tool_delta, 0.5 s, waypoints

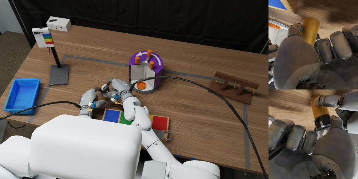R -140 1018 723, -66 71 24, -31 3 -95, 40, tips -23 -132 245, -20 -184 246, -3 -139 141, 17 -141 135, 35 -148 125. L -147 1070 723, 52 74 42, -62 -1 78, 37, tips -62 142 224, -62 192 226, -30 149 127, -9 151 124, 10 157 116. Camera 1093, 0 81 58, 100 0 0

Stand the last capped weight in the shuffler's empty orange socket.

R501501499514500515460 L498496501487500484463t502503499i499504500r500500500
